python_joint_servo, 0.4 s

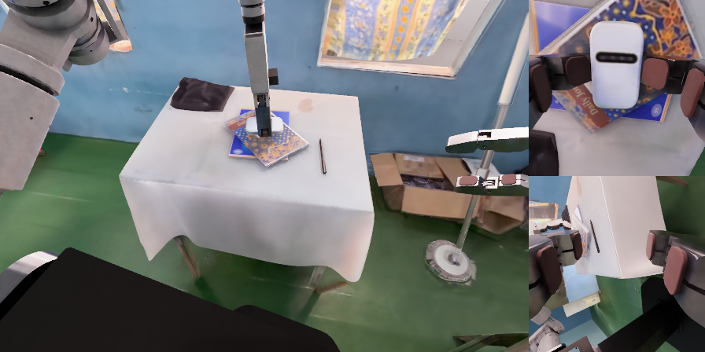R joints 37 87 -110 -70 73 -79 148, 548 -260 99, 22 79 -57, -15 -55 -82, 101. L joints -29 88 22 -44 -128 93 31, 612 202 32, 3 -9 -100, -95 -31 0, 36. Torso joints 0. Base. Head 19 50. Camera 59 19 503, 61 21 -76, 32 -95 0
right.servo_j([0.640, 1.515, -1.926, -1.216, 1.269, -1.385, 2.590])
right.gripper.move(0.101)
left.servo_j([-0.510, 1.542, 0.390, -0.767, -2.239, 1.625, 0.541])
left.gripper.move(0.036)
torso.move(0.000)
base.move(0.000, 0.000, 0.000)
head.move(0.324, 0.868)

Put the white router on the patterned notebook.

left.servo_j([-0.501, 1.540, 0.395, -0.778, -2.235, 1.619, 0.533])
left.gripper.move(0.056)
head.move(0.322, 0.868)
